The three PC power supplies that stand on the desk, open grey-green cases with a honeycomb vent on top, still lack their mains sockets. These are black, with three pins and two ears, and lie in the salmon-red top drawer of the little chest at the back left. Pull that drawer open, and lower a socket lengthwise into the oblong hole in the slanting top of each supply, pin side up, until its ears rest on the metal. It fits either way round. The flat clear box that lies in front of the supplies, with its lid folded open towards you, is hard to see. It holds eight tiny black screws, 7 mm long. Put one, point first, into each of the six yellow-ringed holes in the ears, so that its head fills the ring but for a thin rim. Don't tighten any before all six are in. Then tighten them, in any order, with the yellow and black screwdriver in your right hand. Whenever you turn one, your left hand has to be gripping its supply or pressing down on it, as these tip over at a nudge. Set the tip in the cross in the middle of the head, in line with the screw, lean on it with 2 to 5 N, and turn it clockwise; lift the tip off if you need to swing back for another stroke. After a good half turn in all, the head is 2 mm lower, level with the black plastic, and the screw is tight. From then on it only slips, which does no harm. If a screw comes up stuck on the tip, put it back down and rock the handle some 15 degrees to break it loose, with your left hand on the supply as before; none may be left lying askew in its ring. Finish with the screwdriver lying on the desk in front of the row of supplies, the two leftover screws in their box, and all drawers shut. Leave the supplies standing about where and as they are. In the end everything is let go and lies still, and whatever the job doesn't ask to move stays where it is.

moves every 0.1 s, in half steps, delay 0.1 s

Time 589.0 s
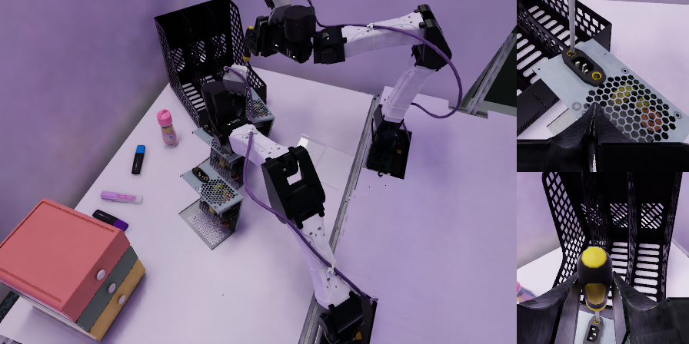C553 R493659483435510575575519563026 L491695461529522593596499471000

R512568497491532475490 L501508502
R512546497492522486490 L501508502
R512524499495514495490 L501508502
R521496501495508505490 L501508502
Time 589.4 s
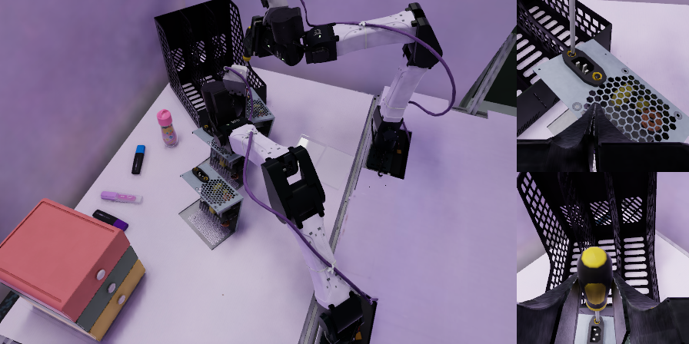C553 R494659484445513583583520552026 L491695461529522593596499471000

R529468500495506514490 L501508502
R539452500497504519490 L501508502
R550434501496504524490 L502508501
R544444503497504521490 L501508502
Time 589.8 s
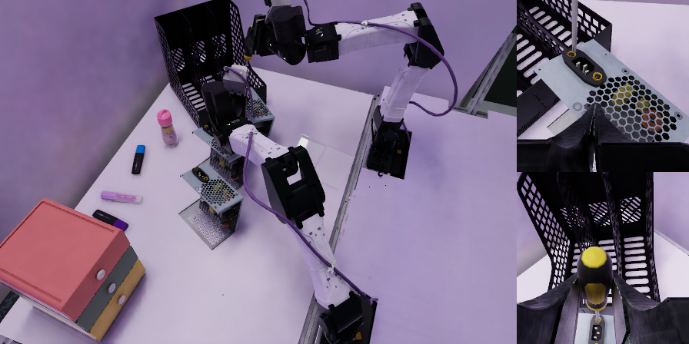C553 R496655483445511583582524552026 L491695461529522593596499471000

R532470504498504515490 L500508500
R516498504498504507490 L501508502
R507516504497504503490 L501510502
R500500500500500500490 L501510502
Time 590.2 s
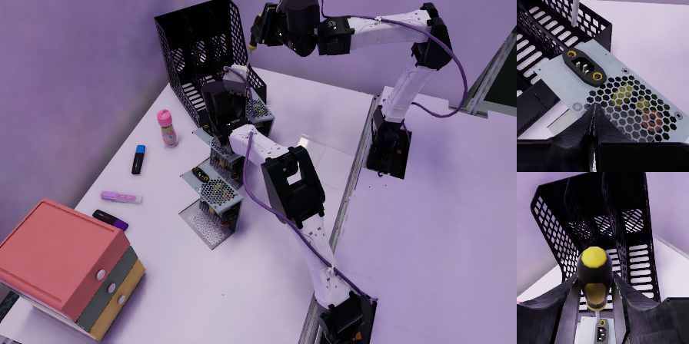C553 R499650483444508583581529552026 L491695461529522593596499471000

L502510499
L502510499
L502510499
L502510499
L502510499
L502510499
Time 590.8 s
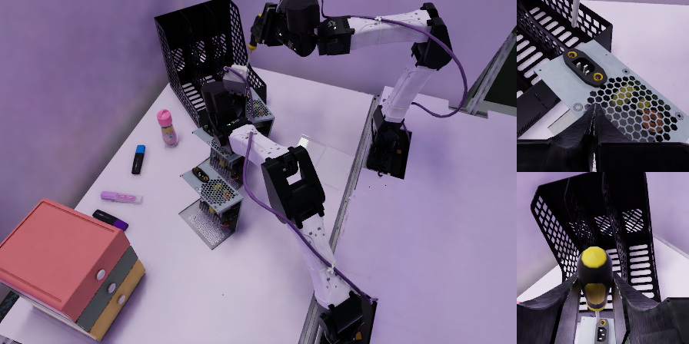C553 R499650483444508583581529552026 L490695461528522593596500471000

L502512499
L502510499
L502512499
L502512499
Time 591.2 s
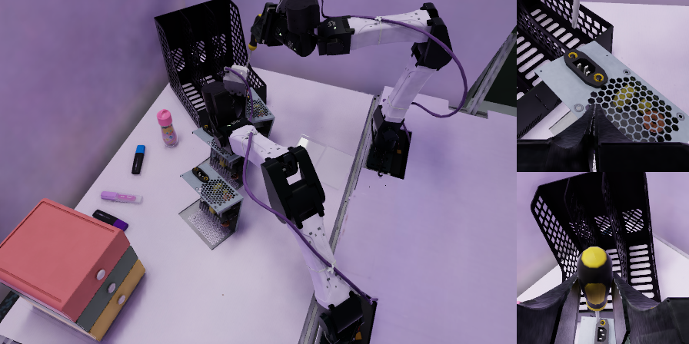C553 R499650483444508583581529552026 L490695461528521594596501471000

L502510499
R465488476511464495490 L501512498
R431474452523426492490 L503510497
R435470437533388501490 L503510497
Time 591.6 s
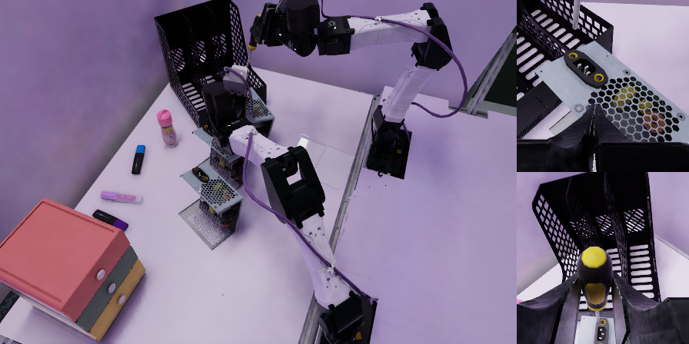C553 R496649480436508576575526561026 L490695462528521594596501471000

R457470433541366514490 L503510497
R497484441541358522490 L503510497
R515480434540354526490 L501510498
R521486430538348527490 L501510498
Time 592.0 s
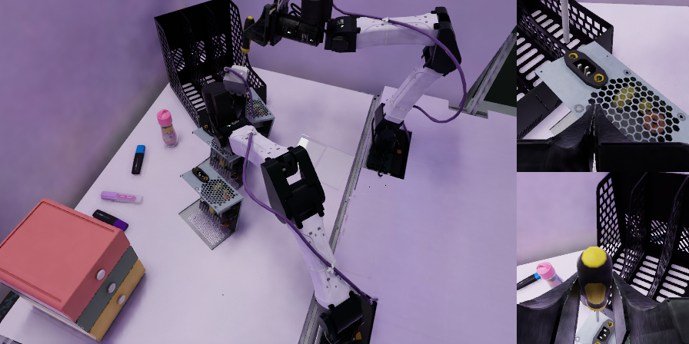C553 R493648479406498535534518592026 L490695462528521594596501471000

R532502433542342524490 L503510497
R532522458540348518490 L501508498
R529542484541352514490 L503508497
R516558504529394507490 L501508498
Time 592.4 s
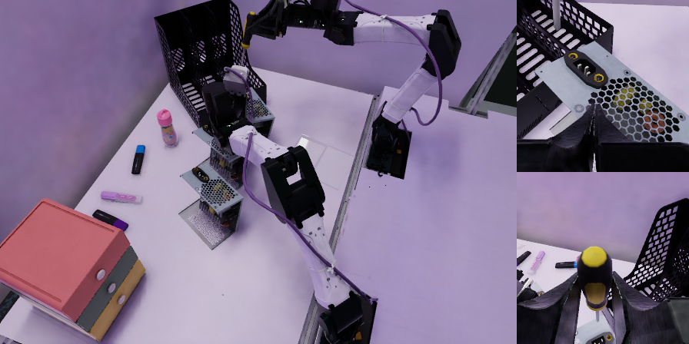C553 R493648478402488484483507598026 L490695462528521594596501471000

R509552516518436504490 L501508498
R513528501511464503490 L501508498
R516502481508480506490 L503508497
R513494478506486507490 L503506497
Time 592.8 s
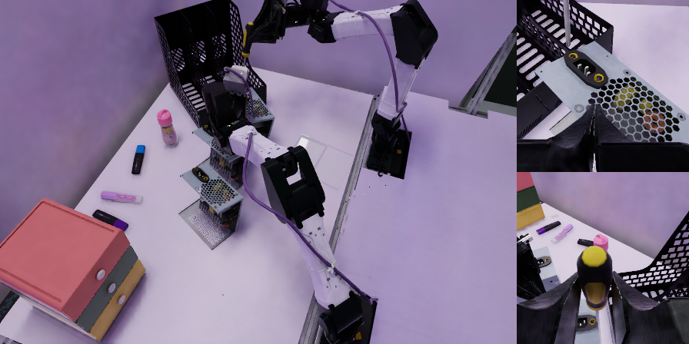C553 R493657482409491460459503591026 L490695462528521594596501471000

R509500487501492504490 L503506497
R506504492 L503506497
R505508497 L503506497
R503512497 L503506497
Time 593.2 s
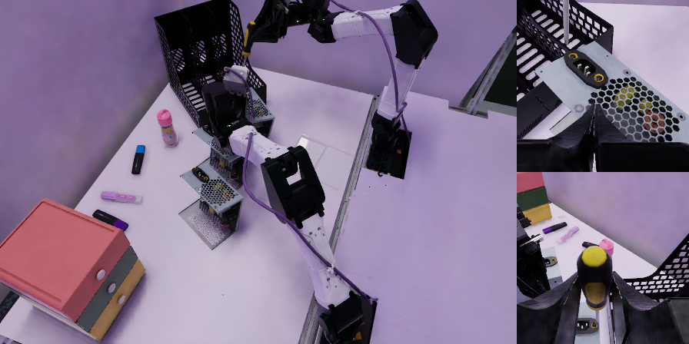C553 R494655481411489457456499590026 L490695462528521594596501471000

R504512499 L503504497
R502514499495500495490 L503504497
R502514499495500495490 L503504497
R502514499 L503502497
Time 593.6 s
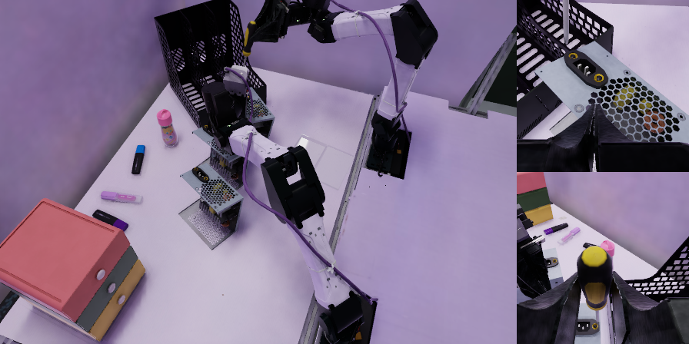C553 R494655481411489456456500590026 L490695462528521594596501471000

R502514501 L503502497
R502510501 L503502497
R501506502
hold
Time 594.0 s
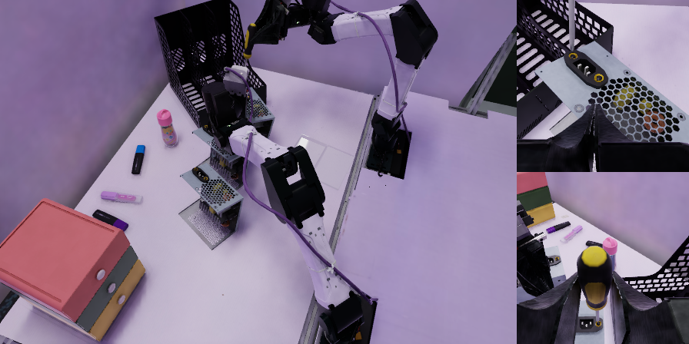C553 R494657480411489456456502590026 L490695462528521594596501471000

L501500498
hold
R495514505499502496490
R488532509497502495490
R488558507490504484490
R487582506483506476490 L503498497
R489570505486516477490 L503498497
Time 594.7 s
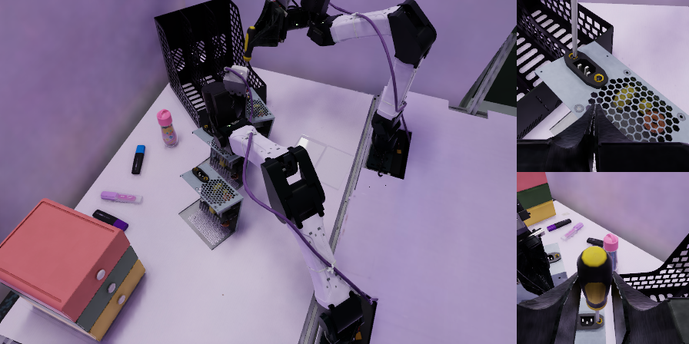C553 R494659481411490456456504590026 L490695462528521594596501471000

R488574507484528473490
R488578509482542470490
R489580513483550467490
R493586514482556463490 L502496499
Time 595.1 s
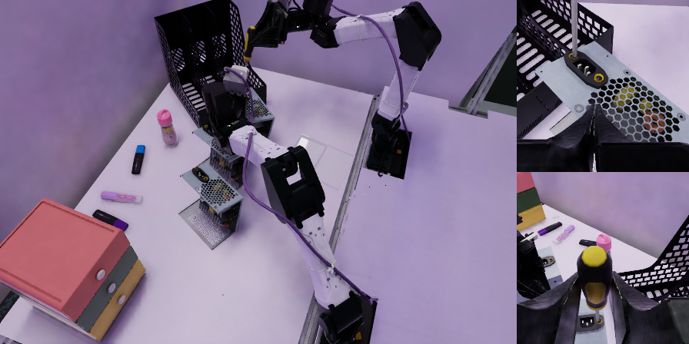C553 R494659481406490467466507594026 L490695462528521594596501471000

R493590514481558462490 L502496499
R498594515481558460490 L502496499
R500598516483558459490 L502496499
R504600515480558458490 L502496499
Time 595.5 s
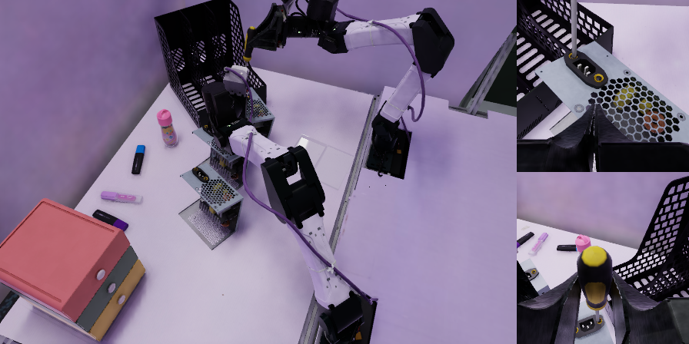C553 R493659481400493494493512599026 L490695462528521594596501471000

R506602515480558458490 L502496499
R509598516481558460490 L502496499
R510594516483558459490 L502496499
R510594516483558461490 L502496499
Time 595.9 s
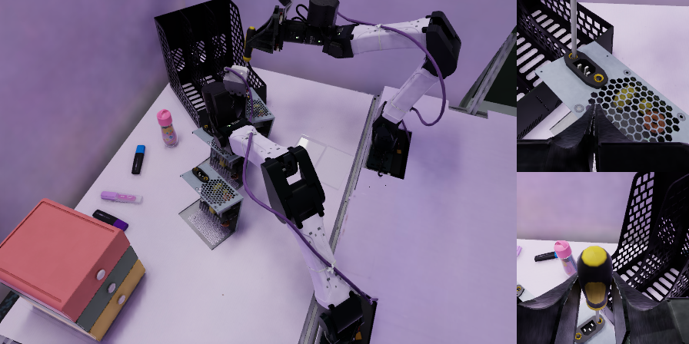C553 R493659482402496519518516597026 L490695462528521594596501471000

R512596515485558460490 L502494499
R512592515485558460490 L502496499
R512590515487558458490 L502496499
R512586515489556459490 L502496499
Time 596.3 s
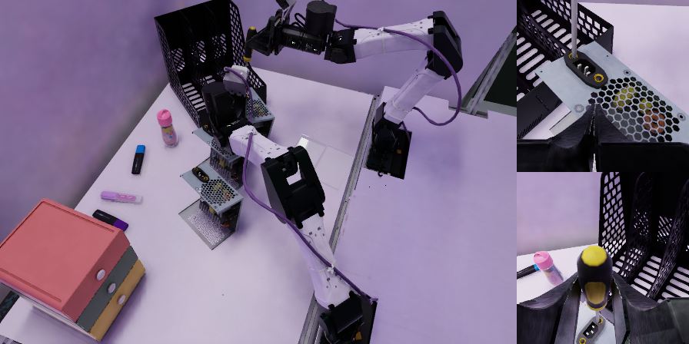C553 R494659482408499540539519590026 L490695462528521594596501471000

R514582515489556459490 L502496499
R516576512492554461490 L502496499
R515570510492554463490 L502494499
R512566505493544465490 L502494499
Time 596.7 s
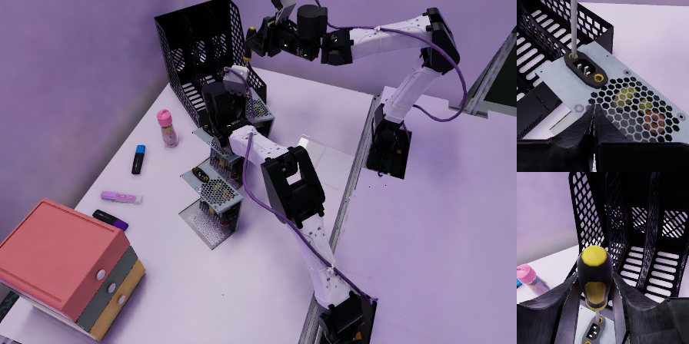C553 R494659482420504560560521577026 L490695462528521594596501471000

R511562501496538468490 L502494499
R511536503496524478490 L502496499
R509510502497514490490 L502496499
R518480504498508501490 L502496499
